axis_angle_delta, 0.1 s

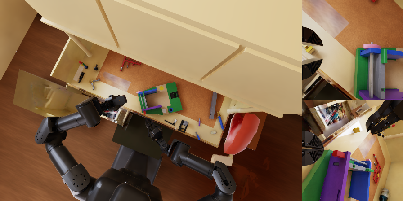R 385 58 83, 45 71 -54, 81 -58 -9, 0. L 446 278 106, 35 -17 -92, -75 -64 -17, 26. Camera 413 46 1126, 11 4 -99, 38 -93 0

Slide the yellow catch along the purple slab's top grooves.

right position: 0.0 0.0 0.0; rotation: -0.45 0.08 0.89 0.1
left position: -0.8 0.8 -0.2; rotation: -0.26 -0.09 0.96 6.2; gripper: 2.6
